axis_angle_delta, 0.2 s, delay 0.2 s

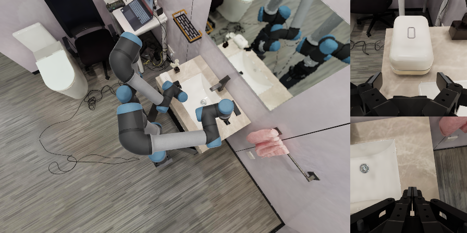R 495 -289 817, 24 -6 -97, -15 -99 3, 1. L 365 196 582, 4 72 -69, 100 -6 0, 85. Camera 62 -388 1848, 15 25 -96, 86 -51 0

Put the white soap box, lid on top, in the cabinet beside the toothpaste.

right position: -20.7 -23.5 -0.1; rotation: 0.12 0.09 -0.99 50.7; gripper: 2.6
left position: 0.0 0.4 -2.9; rotation: 0.99 -0.01 -0.14 3.9; gripper: 8.5
